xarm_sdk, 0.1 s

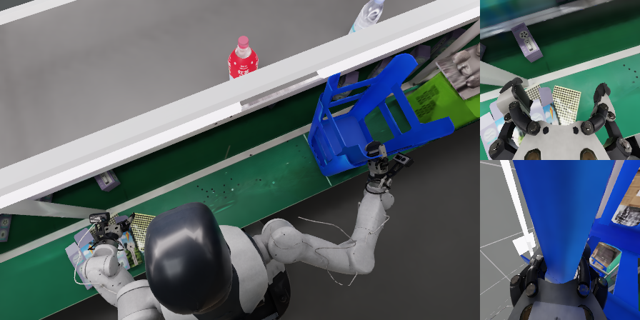R 162 -737 459, 77 -9 63, 62 -8 -78, 39. L 354 349 222, 78 -22 -59, -28 -96 -2, 120. Camera 101 -136 1336, 24 -10 -97, -40 -92 0
right.set_servo_cartesian([162.1, -736.7, 458.8, -51.2, -0.6, -96.8])
right.set_gripper_position(274)
left.set_servo_cartesian([353.7, 348.9, 222.2, -178.4, -54.0, -17.4])
left.set_gripper_position(850)

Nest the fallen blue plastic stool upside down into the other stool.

right.set_servo_cartesian([166.0, -735.0, 450.0, -51.4, -0.4, -96.2])
right.set_gripper_position(0)
